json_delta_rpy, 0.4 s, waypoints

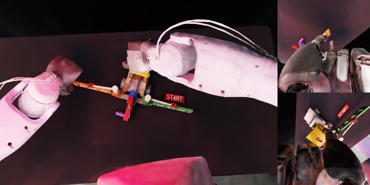R 491 -21 210, 36 -15 -92, -42 -91 -1, 54, tips -58 -57 201, -55 -124 203, -28 -75 101, -8 -76 93, 11 -84 84. L 479 227 135, 9 19 -98, 94 -34 2, 16, tips -45 82 193, -44 106 191, -28 79 97, -7 80 91, 12 87 82. Camera 240 24 946, 20 -2 -98, -11 -99 0

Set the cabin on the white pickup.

{"right": {"position": {"x": -3.7, "y": 7.8, "z": -8.2}, "rotation": {"roll": 0.6, "pitch": 0.2, "yaw": 1.5}, "grip": 0.13}, "left": {"position": {"x": 0.2, "y": 0.1, "z": 0.1}, "grip": 0.19, "thumb": {"thumb_x": 0.3, "thumb_y": 0.7, "thumb_z": -0.3}, "index": {"index_x": 0.3, "index_y": -0.8, "index_z": -0.4}, "middle": {"middle_x": -0.1, "middle_y": 0.2, "middle_z": -0.2}, "ring": {"ring_x": 0.0, "ring_y": -0.1, "ring_z": 0.1}}}
